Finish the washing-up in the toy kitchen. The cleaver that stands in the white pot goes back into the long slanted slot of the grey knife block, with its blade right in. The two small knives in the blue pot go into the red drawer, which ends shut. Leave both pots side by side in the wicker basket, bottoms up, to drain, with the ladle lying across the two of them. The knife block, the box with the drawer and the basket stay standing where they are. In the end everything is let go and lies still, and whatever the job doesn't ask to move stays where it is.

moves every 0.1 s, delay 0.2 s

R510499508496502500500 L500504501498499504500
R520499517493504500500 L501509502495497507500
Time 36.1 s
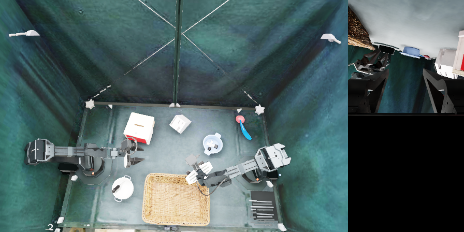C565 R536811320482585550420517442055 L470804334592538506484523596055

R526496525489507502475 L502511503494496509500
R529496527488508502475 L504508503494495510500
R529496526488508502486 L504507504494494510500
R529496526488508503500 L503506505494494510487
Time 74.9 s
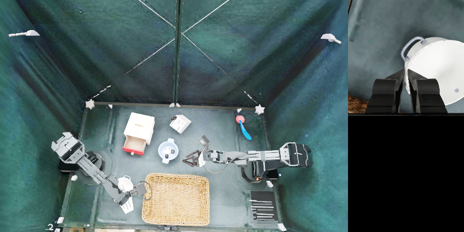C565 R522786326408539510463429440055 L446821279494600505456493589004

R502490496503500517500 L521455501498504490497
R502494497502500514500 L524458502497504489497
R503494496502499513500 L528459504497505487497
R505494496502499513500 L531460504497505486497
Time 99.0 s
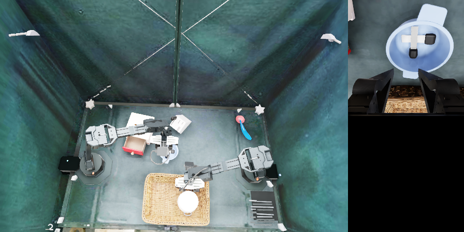C565 R531825290503597477400502496053 L497813336496595468600503496039

R498498504 L505526498500499500491
R497497504 L501528496500500500491
R498486506 L501527496500500501494
R498475508 L500524495
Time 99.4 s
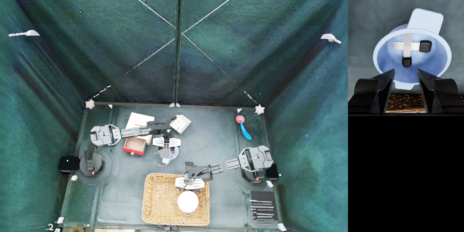C565 R530825290503597477400502497053 L499821336498595468600501498032

R497464509 L500520496
R496459509 L500519497
R501456507 L500514498
R506455504 L499510498
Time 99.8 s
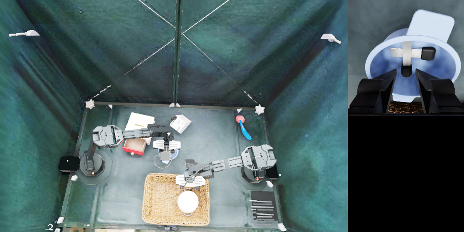C565 R531817293504597477400503497053 L499827335497595469600502498031

R504468502 L500505498
R511473498500500502477 L500506498
R519473494500500502477 L500505498
R524472491500499501487 L500505499
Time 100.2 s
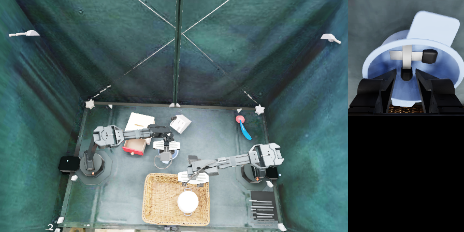C565 R534805294503597477400502498043 L499828335497595469600502498031

R530485487 L500503499
R534497486 L499503500
R523501489 L500502500500500500469
R510501494 L500501501500500500469
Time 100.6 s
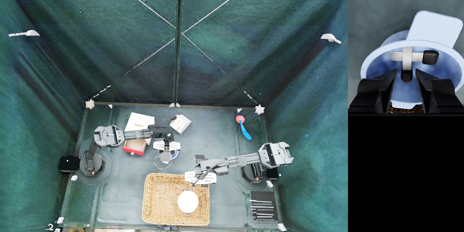C565 R544799291502597477400502498030 L499829334497595468600503497031

R503502497 L500500500500500500482
R501502498 L500500500500500500482
R500502498 L500500500500500500482
R500501497
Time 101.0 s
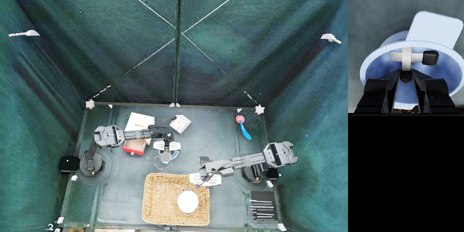C565 R546799290502597477400502498030 L499829334497595468600503497019

R500501498
R500501498 L500487500
L499475499
L501461499
L504450501501498497490
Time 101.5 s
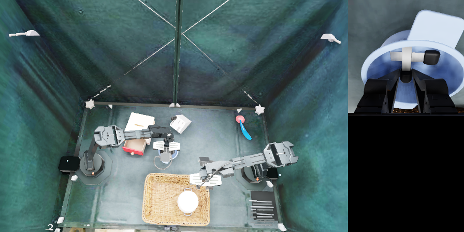C565 R547799290502597477400502497030 L498828334494594467600505497019

L505461500501499496490
L497466503502492495490
L489467505503484495490
L483469507503479495490
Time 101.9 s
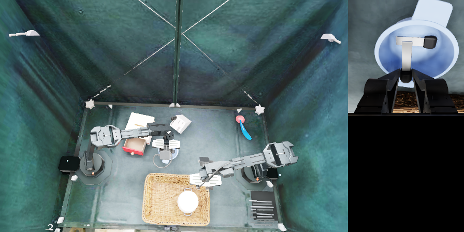C565 R547799290502597477400502497030 L498818333495594467600505499019

L479476511503478495490
L478482512503477495490
L478485511503477495490
L478488510503477495490
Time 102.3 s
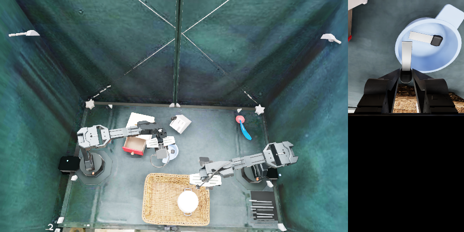C565 R547799290503597477400502497030 L492810335506595471598501521019

L478491511503477496490
L478493512503477496490
L478494512503477496490
L478494511504477496490
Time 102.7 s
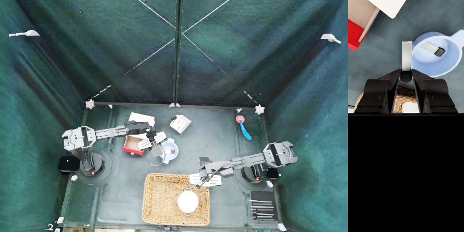C565 R547799290503597477400502497030 L485807338517596477588496547019

L477495512504476496490
L478495512503477496490
L478496512503477496490
L477499512503477497490
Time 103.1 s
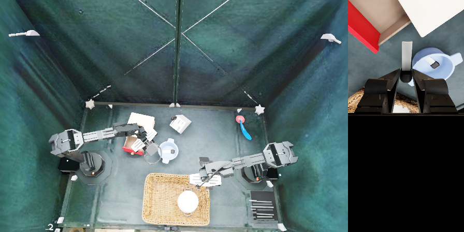C565 R547799290502597477400502497030 L476805341527595488569490572019

L477500512503477497490
L478503512503477497490
L478506512504477496490
L480513513504479497490
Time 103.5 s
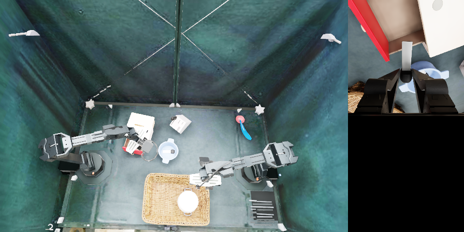C565 R547799290502597477400502497030 L468805345532595499545486588019

L482519512503482497490
L490524511502489499490
L497524510501495499490
L500521509
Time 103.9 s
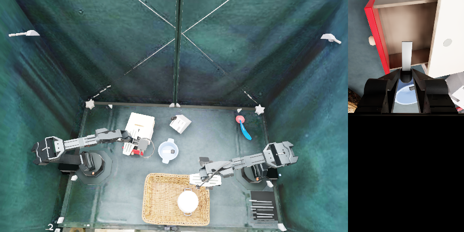C565 R547799290502597477400502497030 L461811348535593509526482595019

L501517508
L501516507
L501514507
L501510506
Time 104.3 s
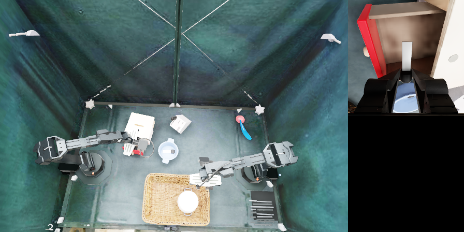C565 R547799290502597477400502497030 L462816350536593509525481595019

L500509505
L500509505
L500510505
L501510506
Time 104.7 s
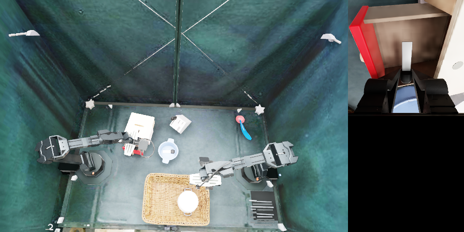C565 R547799290502597477400502497030 L462819350536593509525481595019

L501508505
L500506504
L499504503
L499503503
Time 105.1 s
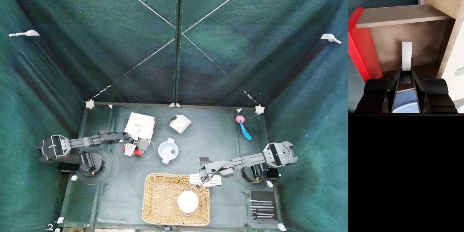C565 R547799290502597477400502497030 L462821351536593509524481595019

L500503503
L500503503
L500502503
L500501502
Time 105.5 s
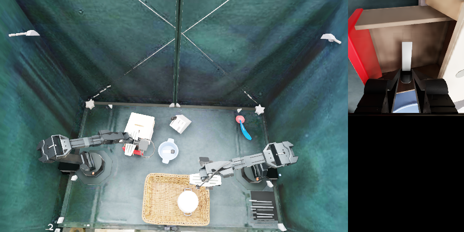C565 R547799290502597477400502497030 L462822351535593509524481595019

hold
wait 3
L500500500500499500514
L500500500500500500508
L500499500500500500505
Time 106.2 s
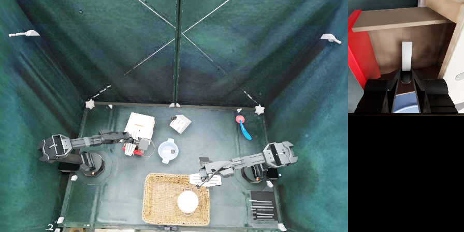C565 R547799290502597477400502497030 L462822352535593510524481595020

hold
hold
hold
L500488498
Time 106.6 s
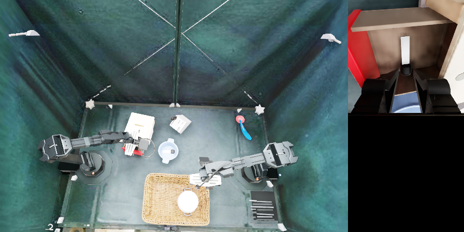C565 R547799290502597477400502497030 L462822352535593510523481596023

L499477495
L502465493
L505459492
L517456493499499499500
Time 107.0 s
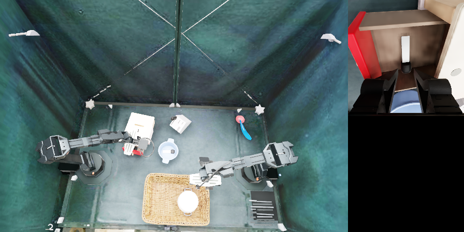C565 R546799290502597477400502497030 L460817351534594510522482596025

L528454495497497499500
L537470497495496500514
L543485499495496500514
L540495498495496500508
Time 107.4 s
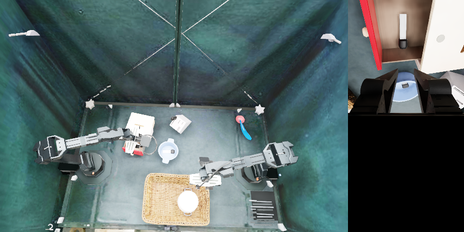C565 R546799290502597477400502497030 L467804350533594508518485597032

L540502498495496499500
L540507498495496499500
L539509498496496499500
L539509498496496499500
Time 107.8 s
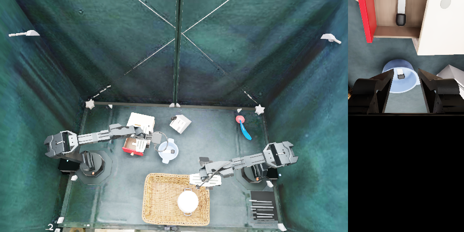C565 R547799290502597477400502497030 L480806350531595504512492599039

L537509497496496498500
L533507497496497498500
L528504498497498498500
L519500498
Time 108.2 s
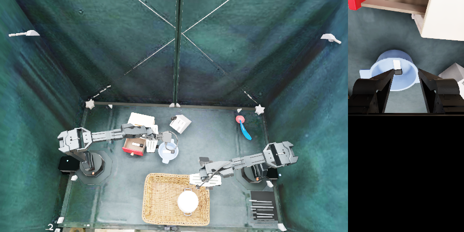C565 R547799290502597477400502497030 L490811351530595501507496600039

L516499497499499498500
L516498496
L516498496499499498500
L514498497
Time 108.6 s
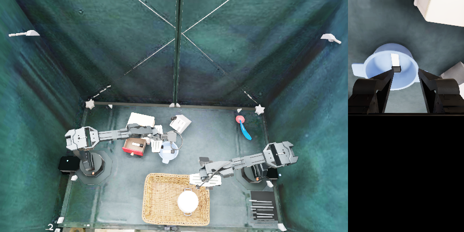C565 R547799290502597477400502497030 L496814351530596500504499600039

L513497497498500497500
L514497497499500497500
L513497497
L513496497500500498500
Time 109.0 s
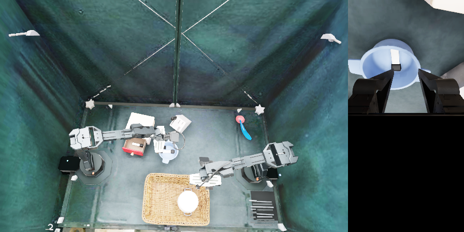C565 R546799290502597477400502497030 L499816351530596498503501600039

L510495497
L508493496
L505493496
L505493496
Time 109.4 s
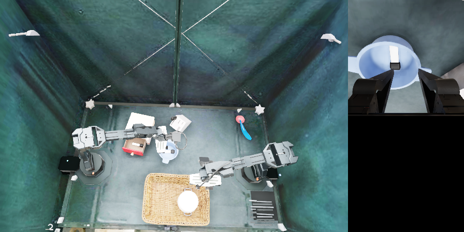C565 R546799290502597477400502497030 L501817351529596498502501600039

L505492497
L505492497
L504494497
L502495498
L501496499
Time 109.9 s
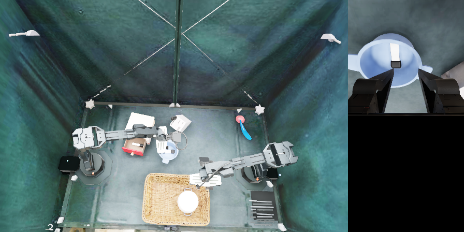C565 R547799290502597477400502497030 L502816350530595498502501600039

L501496500
L502495500
L501497501
L500498500
hold
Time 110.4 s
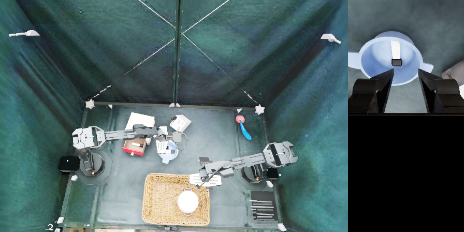C565 R547799290502597477400502497030 L502815350531595498503501600039

hold
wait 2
L507506491499501500500
L515511483499502500500
L517523483500503501495
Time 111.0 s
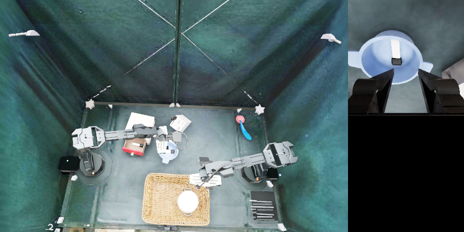C565 R547799290502597477400502497030 L503815350532595498503501600039

L514532488500502501495
L509532495
L505530500
L501527500
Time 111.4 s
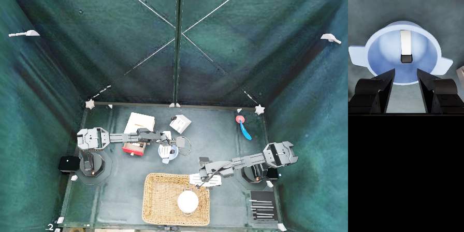C565 R547799290502597477400502497030 L508820344533594497506501600035

L498525501
L496525499499500503500
L496524499499500503500
L495519499499501503500
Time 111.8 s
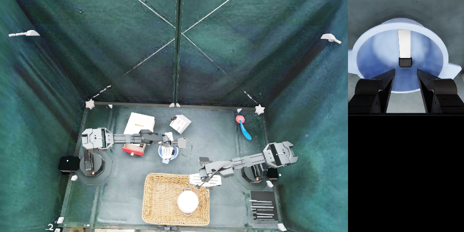C565 R547799290502597477400502497030 L511826345534594497505501600035

L494515500500501503500
L494513499500501503500
L494512499500500503500
L494511500500500503500
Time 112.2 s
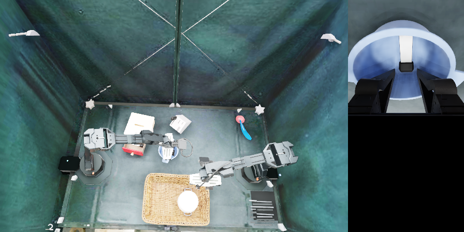C565 R547799290502597477400502497030 L511828345534594497505501600035

L493512500500500503500
L495509501500500502465
L497505500500500502465
L498502500500500501476
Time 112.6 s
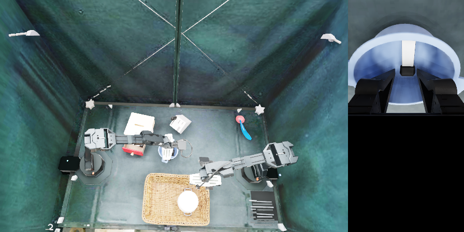C565 R547799290502597477400502497030 L510830344532595497505501600024

L499502500500500501477
L498502501500500501477
L499489500
L500476500
L500462500
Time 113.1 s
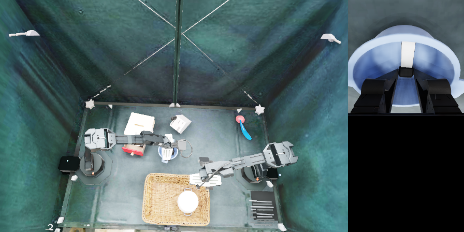C565 R547799290502597477400502497030 L510830344532595497505501600024

L504447501501500497490
L489442503502502495490
L471444506503504495490
L461457508504504495490
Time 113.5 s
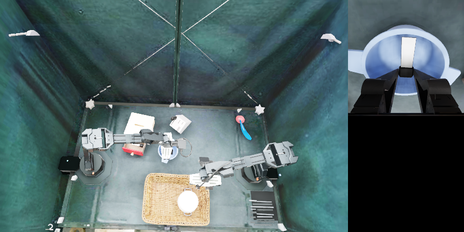C565 R547799290502597477400502497030 L507820344528596497506502600024

L459471509504503496490
L459480508503503497490
L472485505502502497490
L472488506502502498490
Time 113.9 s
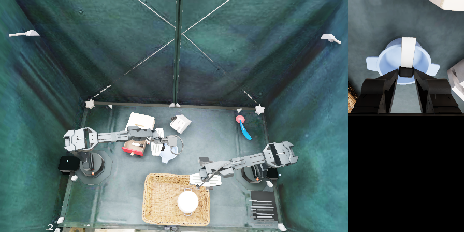C565 R547799290502597477400502497030 L492810345530595499512497599024

L466489505502502498490
L460488506503502498490
L472490505502501498490
L472493505502502498490
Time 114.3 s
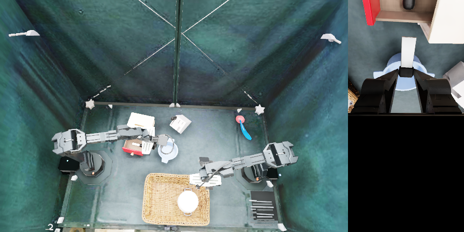C565 R547799290502597477400502497030 L481807347531595501516494599024

L466495506502503498490
L461495507503503498490
L472497505
L474504504502501498490
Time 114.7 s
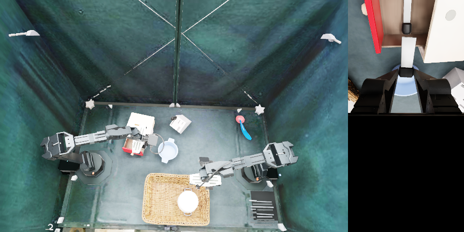C565 R547799290502597477400502497030 L469805349532595502520491597024

L471512504502502499490
L471513506502502499490
L483518506
L494520506
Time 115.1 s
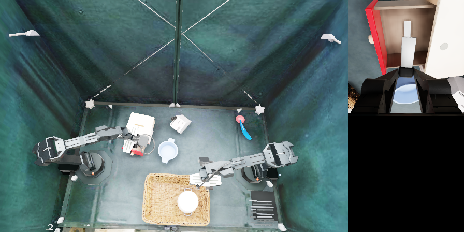C565 R546799290502597477400502497030 L459808350532595504524488596024

L499520504
L500518503
L501515503
L501513503
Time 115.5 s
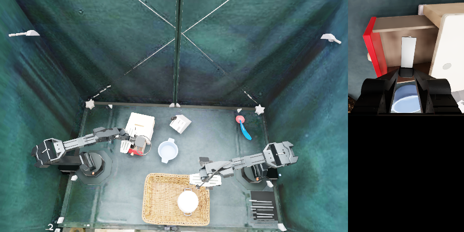C565 R546799290502597477400502497030 L457815351533594504524487596024

L501509503
L501508503
L502509503
L501510503
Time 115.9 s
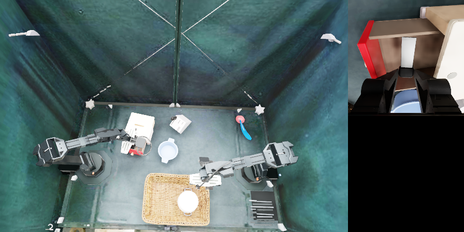C565 R546799290502597477400502497030 L457818351533594504524487596024

L501509503
L500507502
L501503502
L501502502
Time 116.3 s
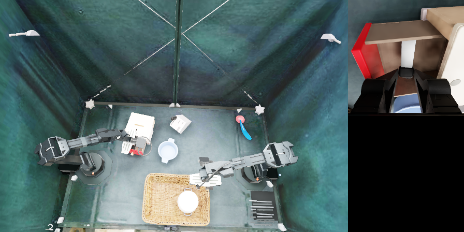C565 R546799290502597477400502497030 L457821351533594504524487596024

L500502502
L501501502
hold
hold
hold
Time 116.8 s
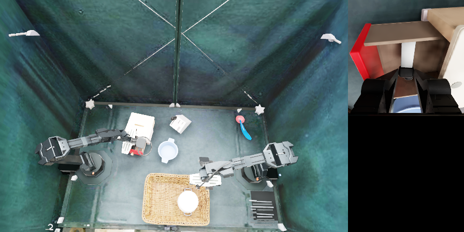C565 R546799290502597477400502497030 L457821352533594504524488596024

hold
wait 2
R493503512502502501500 L500499500500500499514
R485505525504504502500 L501499500500500499507
R479507535505506503500 L500491499
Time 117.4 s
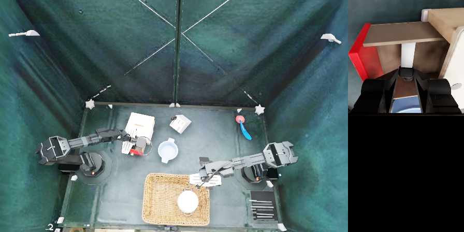C565 R546799290502597477400502497030 L457821352533594504524488596025

R476507539505506503500 L499482498
R476507539505506503500 L500475497
R483504527503504502500 L501481498
R483505527504503502500 L504477497500499499500
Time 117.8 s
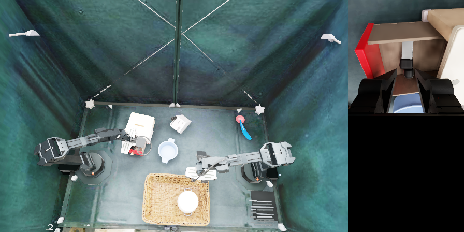C565 R539802302498599483400499504030 L456818351532595503523489597030

R481505531505504502500 L504472496500498499500
R477507538505505503500 L505467494500498499500
R484504528503504503500 L504476495
R484504527504504503500 L506484494500495500500
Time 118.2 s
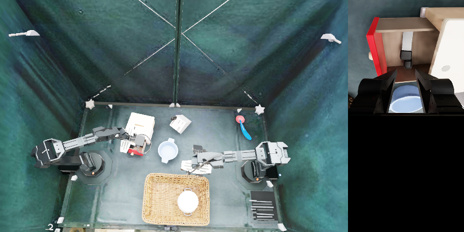C565 R533804311496599488400497509030 L456810350532595504520490597030

R481505531505504503500 L508488494499490500500
R478506537505505503500 L510488492498488500500
R484503529503504502500 L508490494499493500500
R484503529504504502500 L507492495500492500500
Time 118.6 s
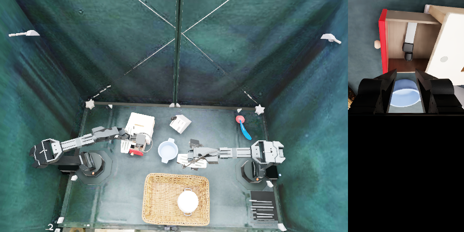C565 R529806319493599492401494512030 L457807349531595505510491599030

R481504532505504503500 L506493494499489500500
R478506539505505503500 L507492492499488500500
R484503529504504503500 L506494494499493500500
R485503529504504503500 L504495493499490500500
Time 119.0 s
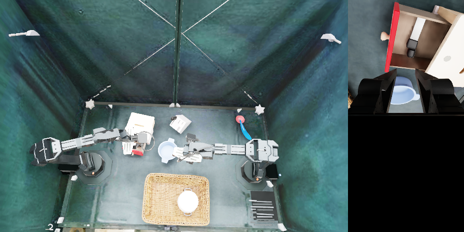C565 R523808329491600497402491517030 L458805347530595507496494600030

R482503531505504503500 L503497491499484501500
R486502525504503502500 L501499487499481501500
R493499516502503502500 L498501487500481502500
R498497507 L496503489500480502500
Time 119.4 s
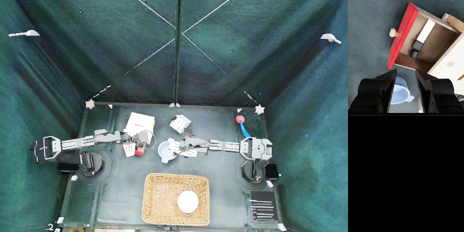C565 R517810338488599502403488521030 L458805345527596510477496597030

R498497504 L494505490501480502500
R499497503 L493506491502480501500
R500498503 L492507491502480500500
R499496504 L492505492503480499500
